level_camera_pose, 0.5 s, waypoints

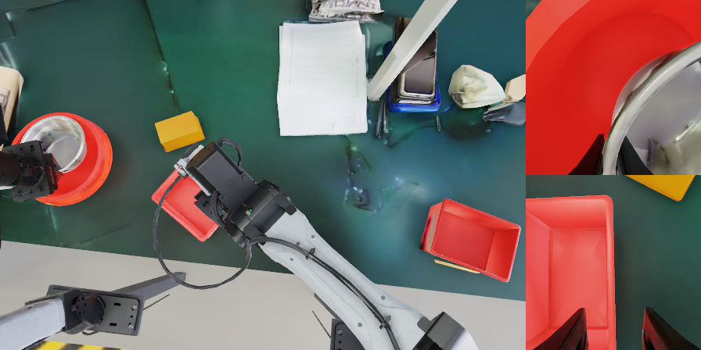R -97 629 111, -42 87 28, 64 6 77, 37. L -431 649 148, -5 98 18, -24 -18 95, 9. Camera 750, 0 98 22, 100 0 0
R476657278458587528564506577037 L392662287495598518476482595009

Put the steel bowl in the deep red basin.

R476657278458587528564506577038 L393670284495599513475486596000
